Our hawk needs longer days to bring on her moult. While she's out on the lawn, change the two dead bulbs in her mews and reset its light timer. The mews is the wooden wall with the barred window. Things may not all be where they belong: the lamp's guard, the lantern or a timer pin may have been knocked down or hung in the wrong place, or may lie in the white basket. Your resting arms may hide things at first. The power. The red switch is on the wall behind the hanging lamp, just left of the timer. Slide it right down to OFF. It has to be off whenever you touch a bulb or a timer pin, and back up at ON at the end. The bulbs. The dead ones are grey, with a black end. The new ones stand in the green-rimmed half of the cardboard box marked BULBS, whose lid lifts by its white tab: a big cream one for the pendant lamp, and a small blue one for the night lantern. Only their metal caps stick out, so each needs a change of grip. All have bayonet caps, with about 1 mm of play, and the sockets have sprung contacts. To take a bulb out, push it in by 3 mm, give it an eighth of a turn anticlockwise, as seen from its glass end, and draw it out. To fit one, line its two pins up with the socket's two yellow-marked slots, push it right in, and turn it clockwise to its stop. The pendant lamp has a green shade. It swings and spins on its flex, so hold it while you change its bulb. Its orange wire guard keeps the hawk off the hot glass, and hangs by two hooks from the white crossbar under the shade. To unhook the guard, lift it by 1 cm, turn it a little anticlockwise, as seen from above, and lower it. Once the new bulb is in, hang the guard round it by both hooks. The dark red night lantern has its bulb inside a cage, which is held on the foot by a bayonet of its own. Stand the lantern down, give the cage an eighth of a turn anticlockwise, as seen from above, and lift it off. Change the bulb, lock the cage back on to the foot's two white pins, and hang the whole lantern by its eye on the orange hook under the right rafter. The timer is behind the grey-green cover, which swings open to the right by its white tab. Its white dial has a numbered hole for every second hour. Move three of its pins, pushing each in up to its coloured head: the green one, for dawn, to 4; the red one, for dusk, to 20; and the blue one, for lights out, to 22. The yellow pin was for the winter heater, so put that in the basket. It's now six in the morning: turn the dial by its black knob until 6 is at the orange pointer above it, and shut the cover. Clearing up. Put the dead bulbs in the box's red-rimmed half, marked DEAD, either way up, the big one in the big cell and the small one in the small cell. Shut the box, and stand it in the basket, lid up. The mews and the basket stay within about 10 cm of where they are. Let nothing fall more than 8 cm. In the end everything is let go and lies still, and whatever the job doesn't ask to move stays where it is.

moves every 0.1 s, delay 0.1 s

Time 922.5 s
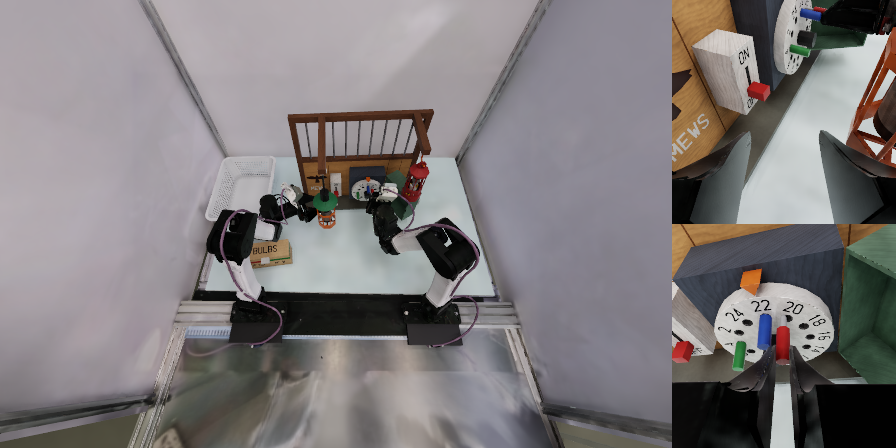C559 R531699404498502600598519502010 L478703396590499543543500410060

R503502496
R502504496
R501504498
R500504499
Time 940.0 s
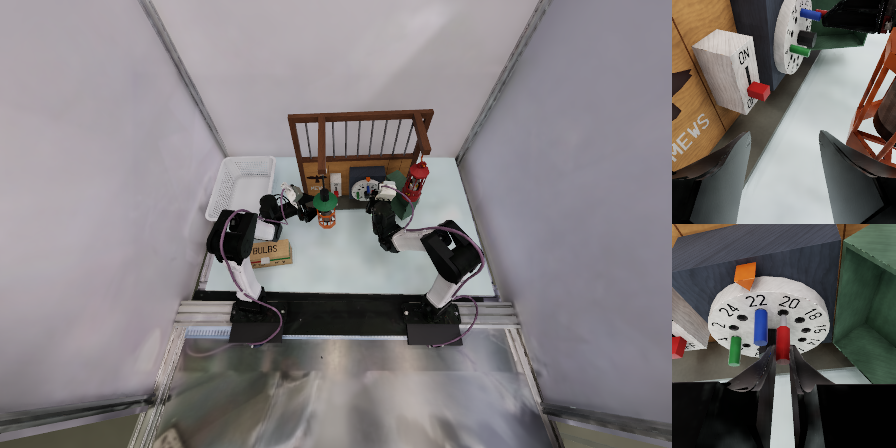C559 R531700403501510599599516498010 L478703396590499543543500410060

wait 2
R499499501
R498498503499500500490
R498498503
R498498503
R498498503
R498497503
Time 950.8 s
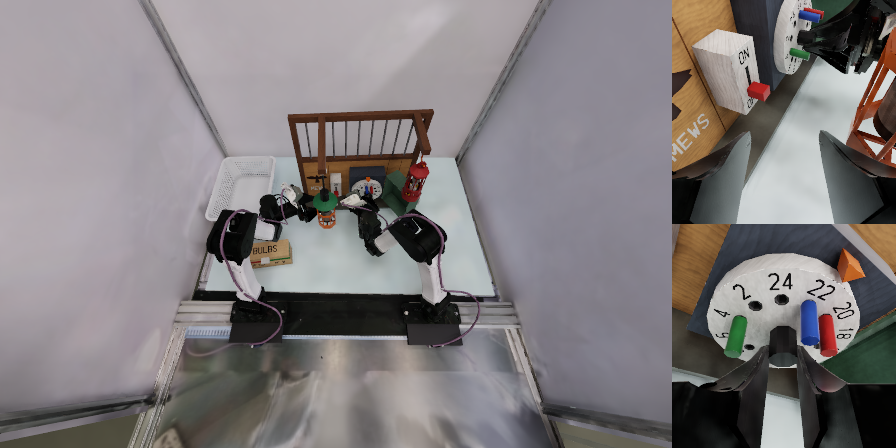C559 R526707408498498600580440500022 L478703396590499543543500410060

R502501500499501500478
R502501500499501500478
R502501500499500510490
R502501500498500520490
R502501500498500529490
R502501500498499536490
R502501499498498539490
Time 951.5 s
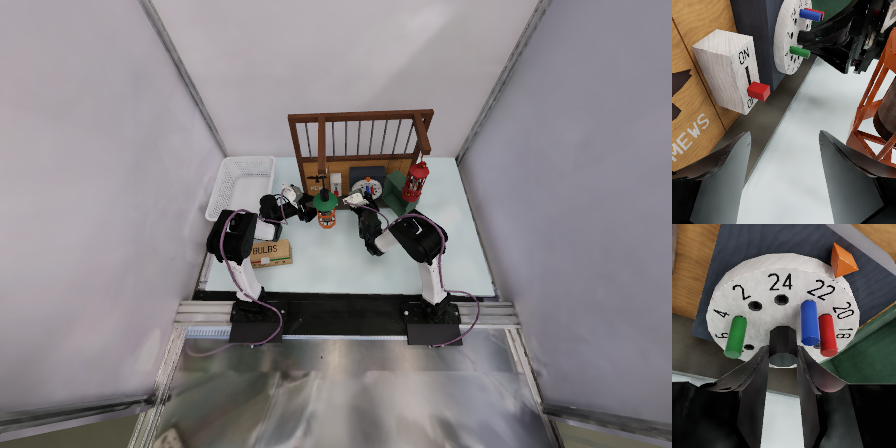C559 R526707408499498600589454499022 L478703396590499543543500410060

R501502499498498541490
R501502499498498541490
R501502499498498541490
R501502499498497541490
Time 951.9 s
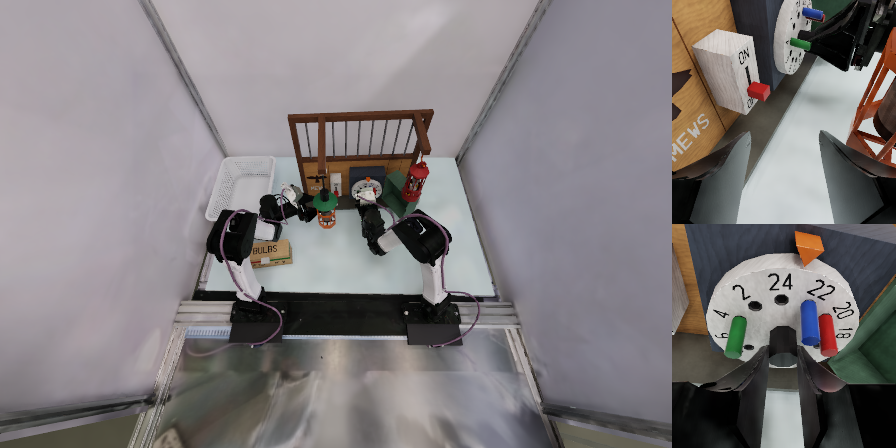C559 R526707408500498600598482499022 L478703396590499543543500410060

R500502499498497542490
R500502499498497542490
R500502499498497542490
R500501499499497541490
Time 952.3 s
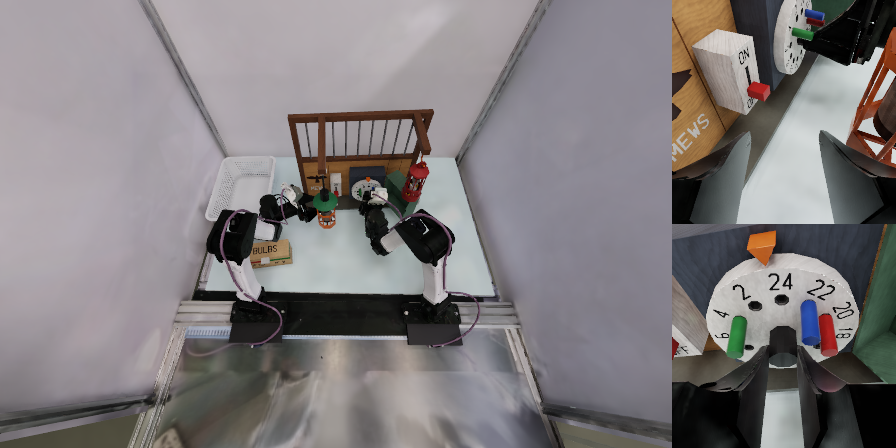C559 R527707408501498600598518499022 L478703396590499543543500410060

R500502499499497541490
R499502499499497531490
R499501499499497521490
R499501499499497512490
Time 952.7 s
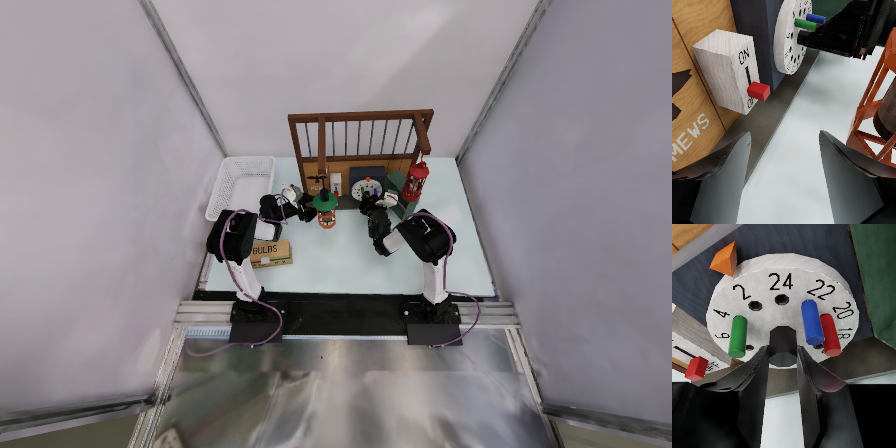C559 R527707408502499600588548499022 L478703396590499543543500410060

R499501499500497507490
R499501499500497505490
R499501499500497504490
R499501499500497504490
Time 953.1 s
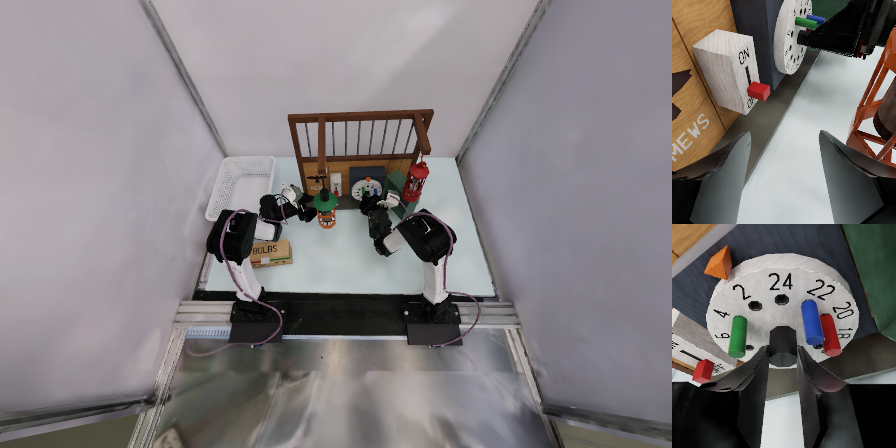C559 R527707408502499600585552499022 L478703396590499543543500410060

R499501499500497503490
R499501499500498502490
R500501500500499500490
R500500500500500500514
R499500500500499501514
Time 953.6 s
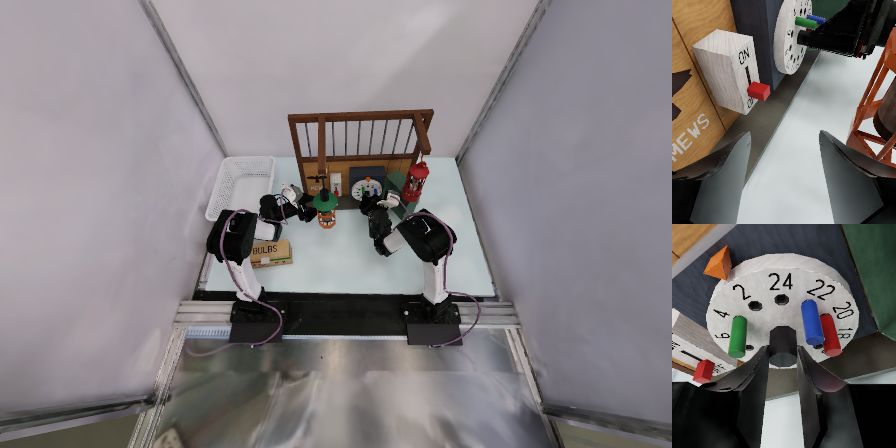C559 R527707408502499600585553499022 L478703396590499543543500410060

R499500500500499501514
hold
R498500499
R497500499
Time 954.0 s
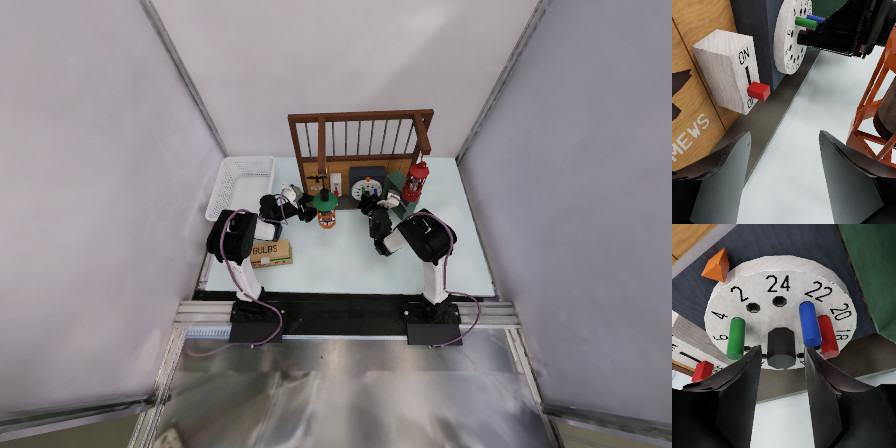C559 R527707408502499600585553499035 L478703396590499543543500410060

R497500499
R498501491
R498501483
R498501475
R500501469
R499495475501499490500
R501492483502500479500
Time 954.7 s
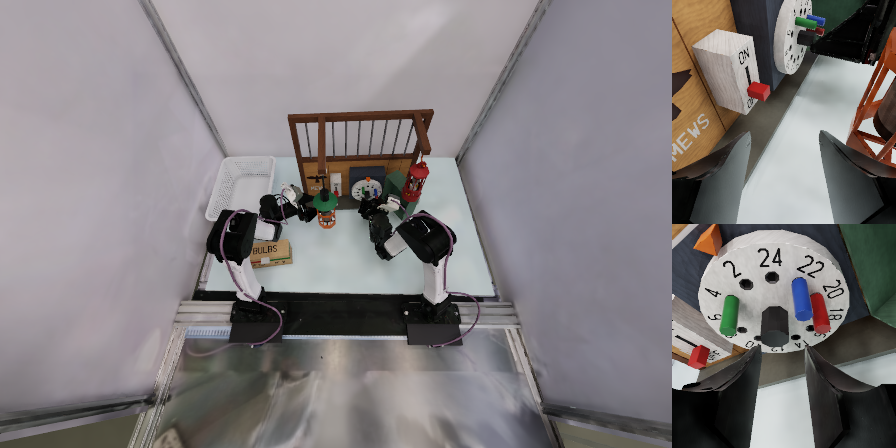C559 R527710403501501600586552499035 L478703396590499543543500410060

R502490491503501469500
R503493492503501462500
R502494493502500459500
R501493494502500457500
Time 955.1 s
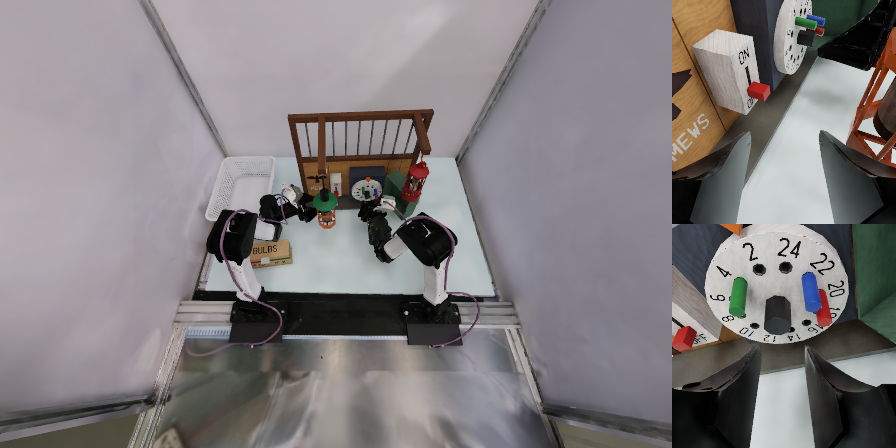C559 R527710401500500600596529500035 L478703396590499543543500410060

R501493496502500457500
R499492496502500456500
R499492500502500467500
R499494503501500478500
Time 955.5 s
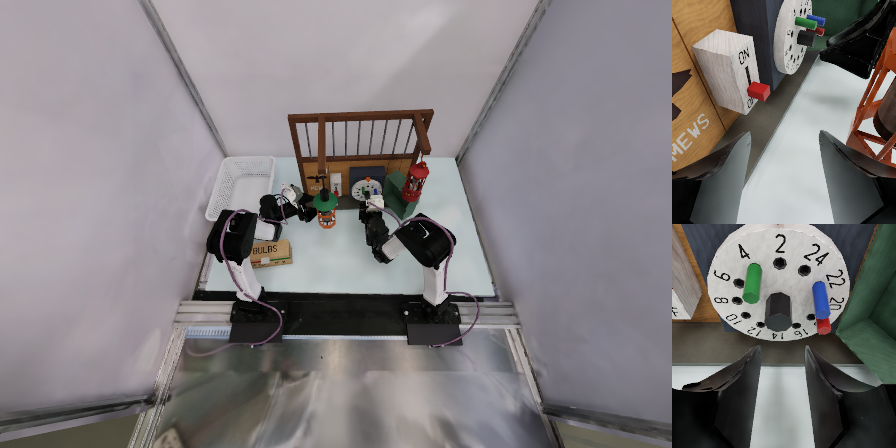C559 R527709400499499600600493501035 L478703396590499543543500410060

R500496507501501488500
R499498508500501492500
R498501505500500495500
R500504502499500495500
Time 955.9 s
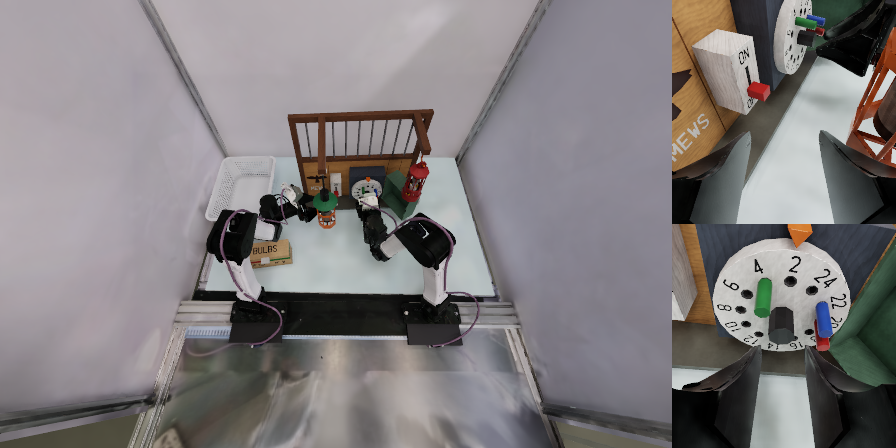C559 R527707402499497600598482501035 L478703396590499543543500410060

R501506500498500496500
R501505500499500496500
R501504500499500496500
R501504500499500497500
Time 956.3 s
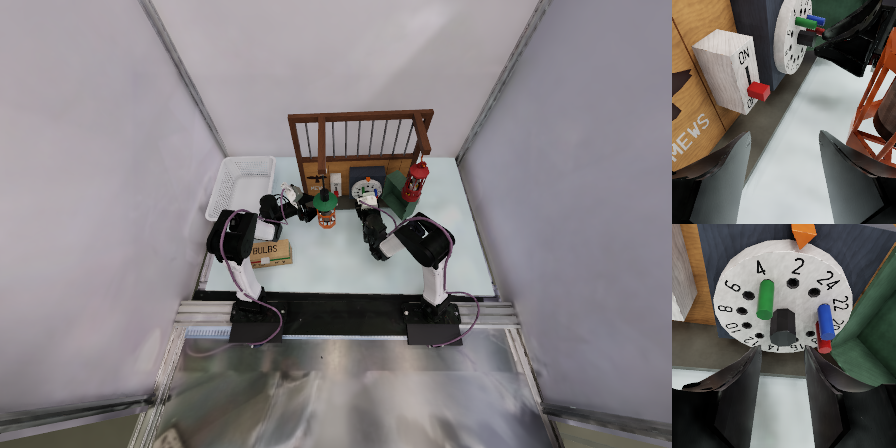C559 R526707402499498600598480501035 L478703396590499543543500410060

R501503500
R501502500
R501502500
hold
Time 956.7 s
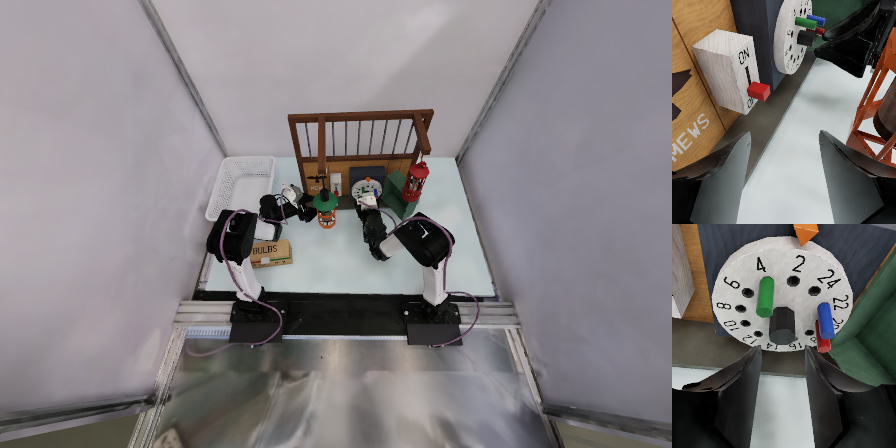C559 R527708403499498600598478501035 L478703396590499543543500410060

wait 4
R500500503
R500500507
R499500510500500499500
R498498512
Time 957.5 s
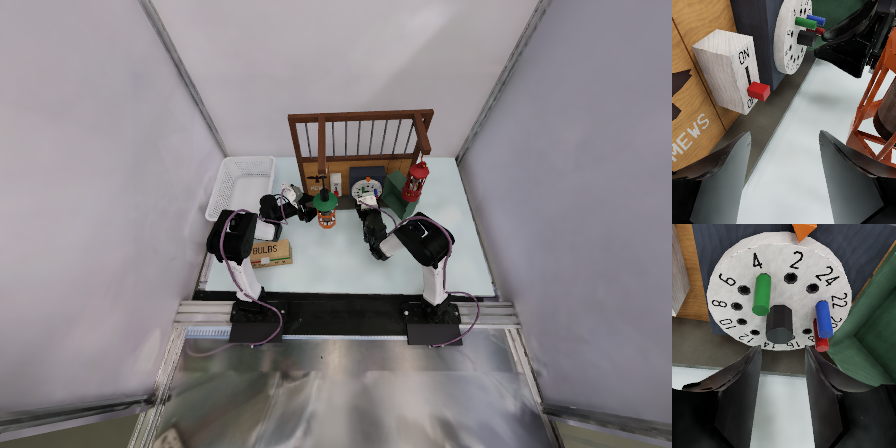C559 R528708403500499600597477500035 L478703396590499543543500410060

R496497512
R496497512501499499500
R496497509
R496498505
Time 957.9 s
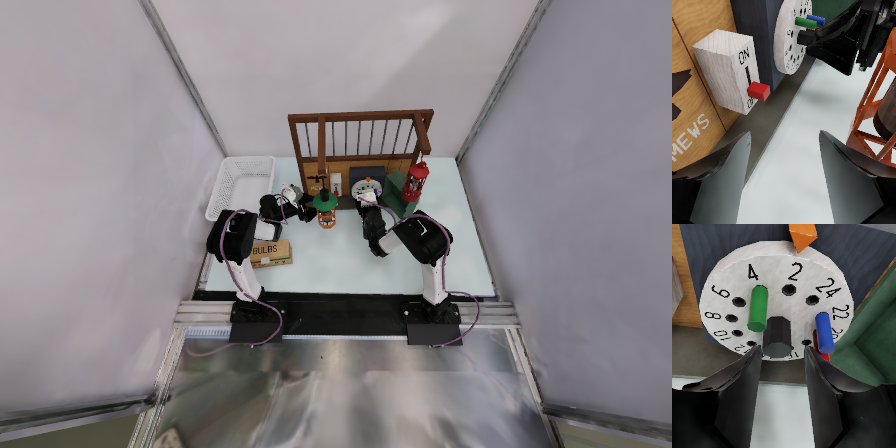C559 R528708407501499600597477499035 L478703396590499543543500410060

R497498502500498499464
R497497501501498500464
R498496501501499500476
R500496501501500501479
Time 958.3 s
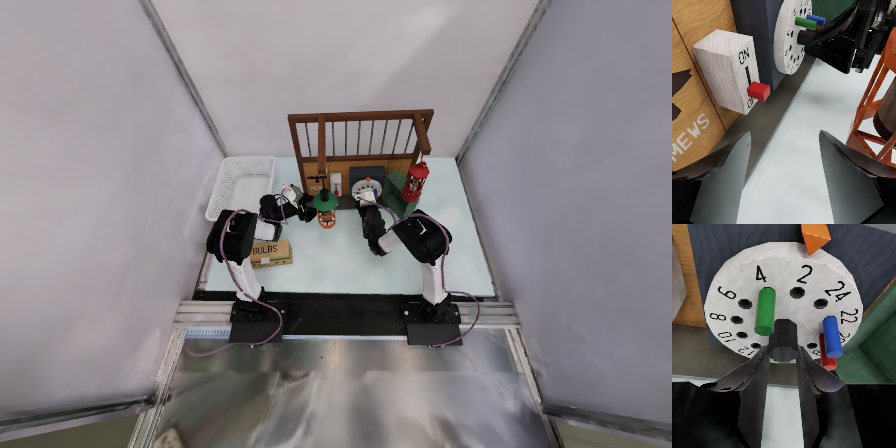C559 R527709407498499600597475501022 L478703396590499543543500410060

R500496501501500501478
R500496501501500501478
R500496501501500510490
R500496501500500520490
R500496501500500529490
R501496501500500535490
R501496501500499538490
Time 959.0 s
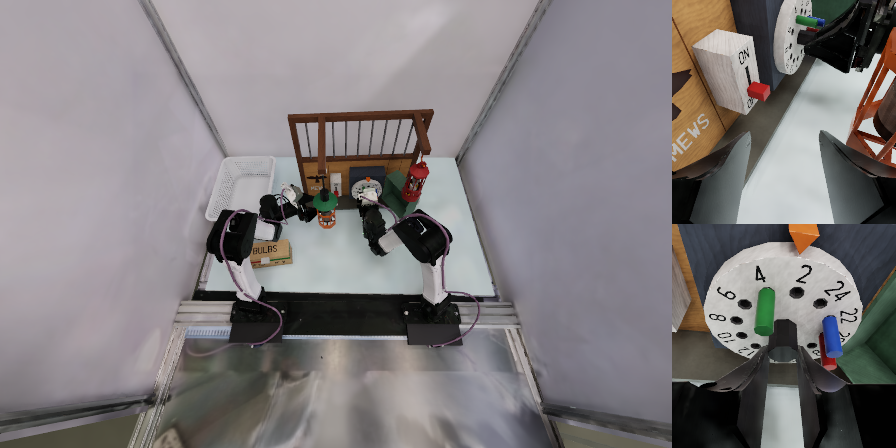C559 R527709407499499600599487500022 L478703396590499543543500410060

R501496501500499539490
R501496501500499540490
R501496501500499540490
R501496501499499540490
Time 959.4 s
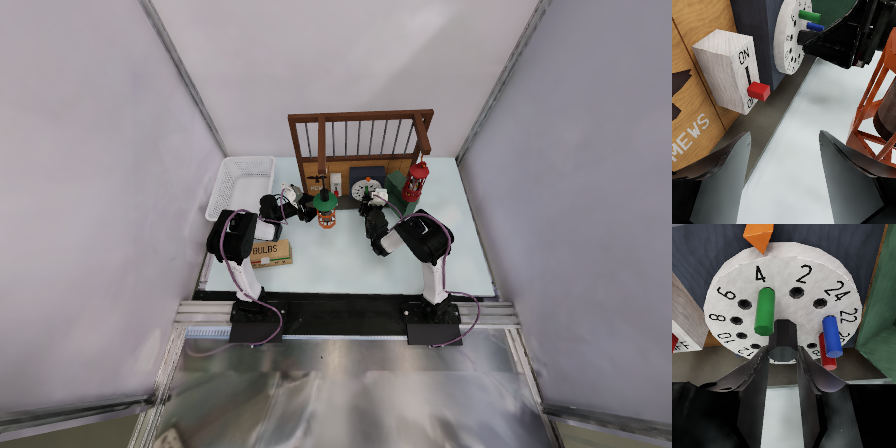C559 R526709407500499600598519500022 L478703396590499543543500410060

R501496501499498540490
R502496501500499530490
R502496501500499521490
R502496501500499512490
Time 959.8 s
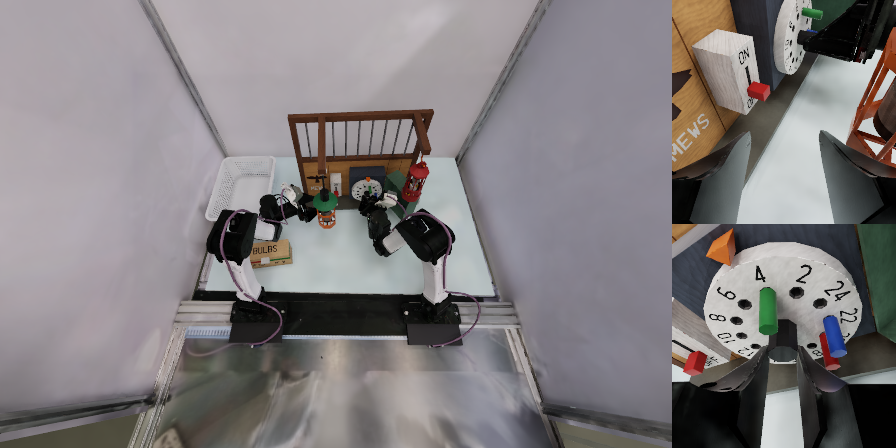C559 R526709407500500600588548500022 L478703396590499543543500410060

R502496501500499508490
R502496501501499506490
R503496501501499504490
R503496501501499504490
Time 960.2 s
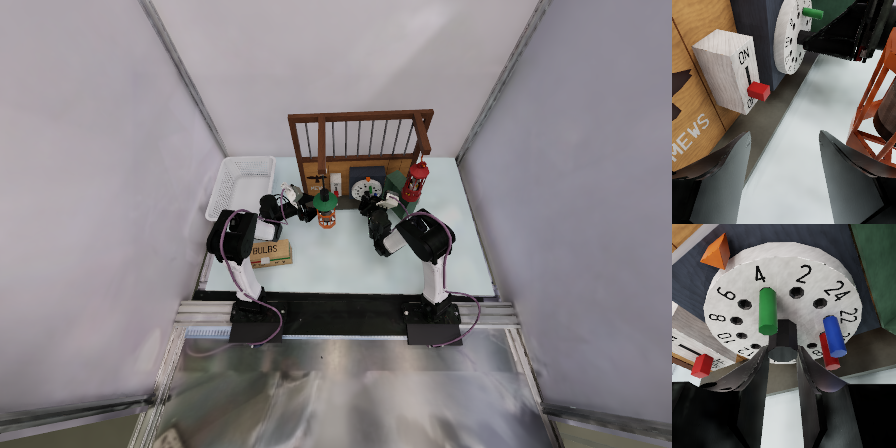C559 R526709407500500600585552500022 L478703396590499543543500410060

R503496501501499504490
R503496501501499504490
R503497501501499503490
R503496501501499503490
R503496501501499503490
R503497501501499503490
R502496501500499510490
R502496501500499517490
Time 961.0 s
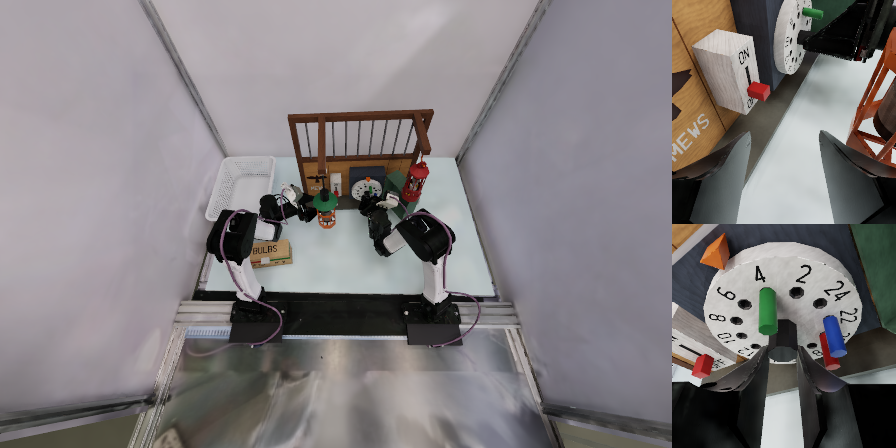C559 R526709407500500600585553500022 L478703396590499543543500410060

R502496501500499523490
R503496501500499526490
R503497501501499521490
R503497501501500515490
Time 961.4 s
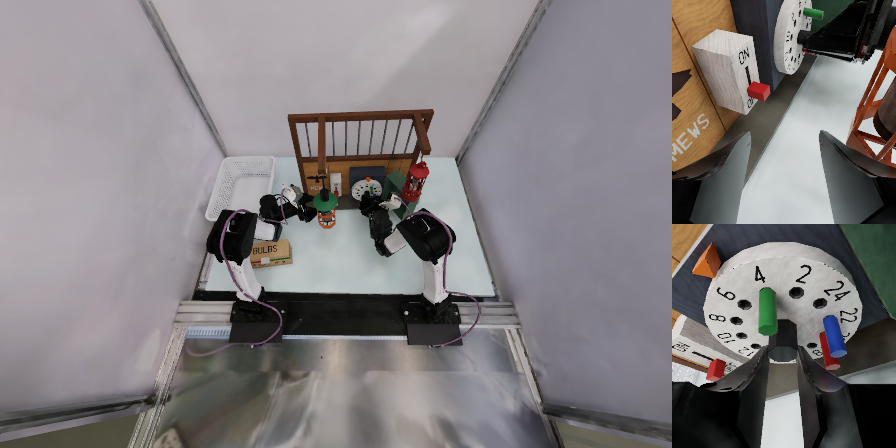C559 R526709407499501600575566500022 L478703396590499543543500410060

R503496501501500509490
R503497501501500506490
R503497501501500505490
R503497501502500504490
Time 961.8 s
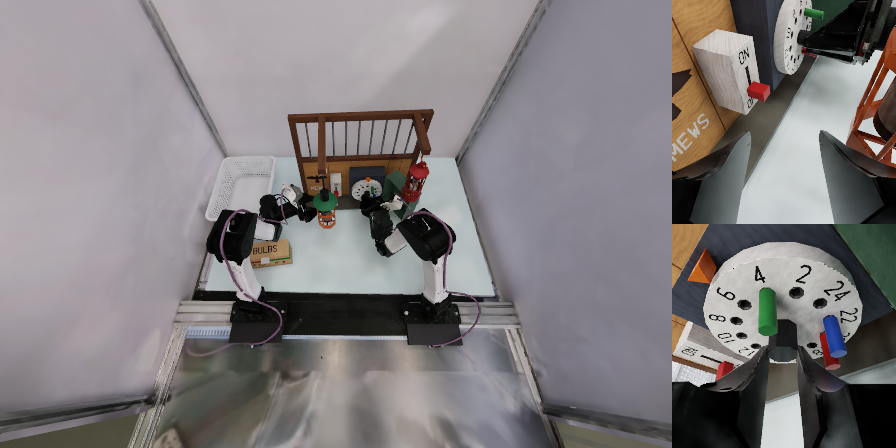C559 R526709407499501600571570500022 L478703396590499543543500410060

R503497501502500504490
R503497501502500504490
R503497501502500504490
R503497501502500504490
R503497501502500504490
R503497501502500504490
R503497501502500504490
R502498500501500502490
R500500500500500501490
R500499500500500501514
R500499500500500501514
R501499500500500501514
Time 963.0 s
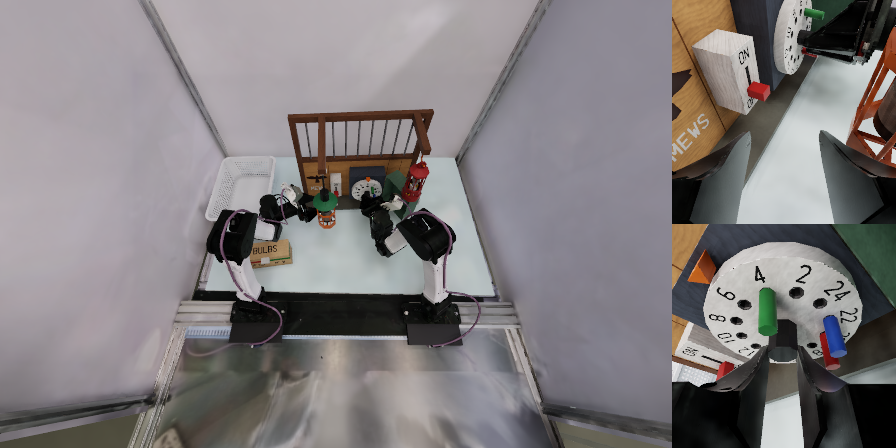C559 R526709407499501600571571500028 L478703396590499543543500410060

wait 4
R499500493
R499500488
R499500484
R499500484
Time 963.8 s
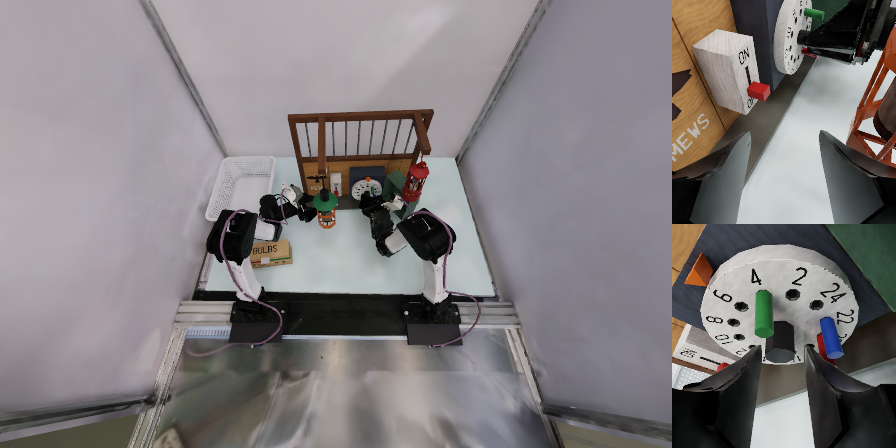C559 R527709407500501600571571499035 L478703396590499543543500410060

R499495485
R500494484
R501494483
R500491484
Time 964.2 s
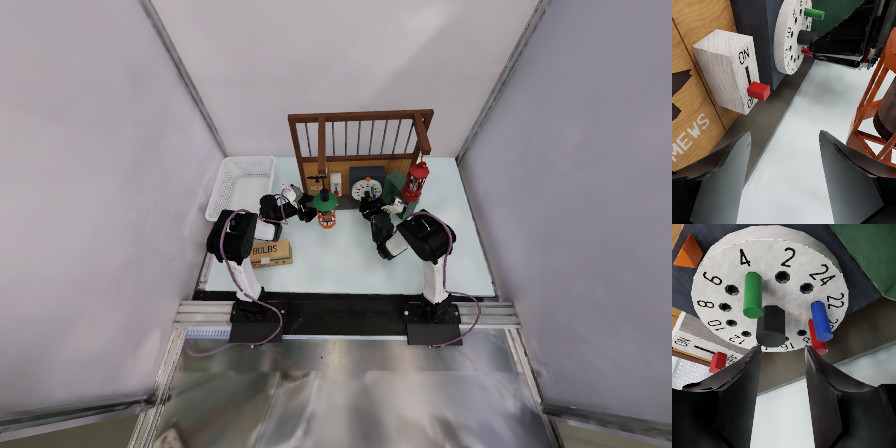C559 R527711404498503600571570499035 L478703396590499543543500410060

R500489485503501502500
R500488487503501502500
R501488489503501502500
R501487492504501502500
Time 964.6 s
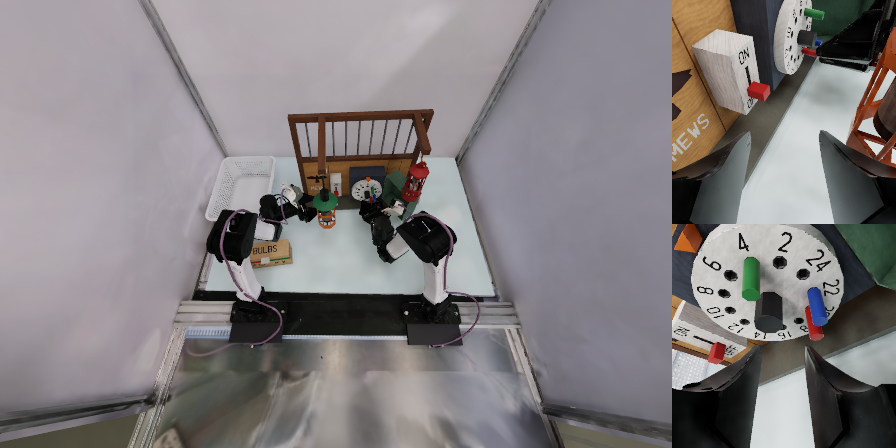C559 R527712402498504600571570499035 L478703396590499543543500410060

R501488493503501502500
R500489494503501502500
R500490493503501502500
R500491495503501502500
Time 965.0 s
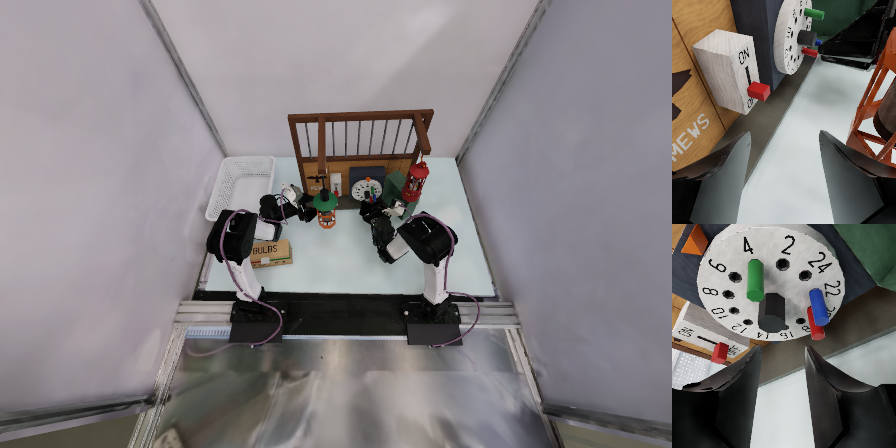C559 R527710401499503600571571499035 L478703396590499543543500410060

R500494497
R501497499
hold
hold
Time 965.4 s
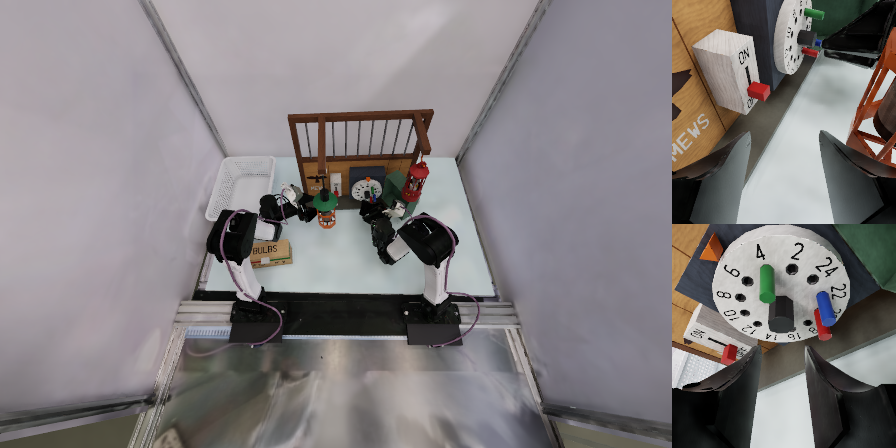C559 R527709400499500600570572500035 L478703396590499543543500410060

hold
hold
R505497487499498487464
R512493474498497475464
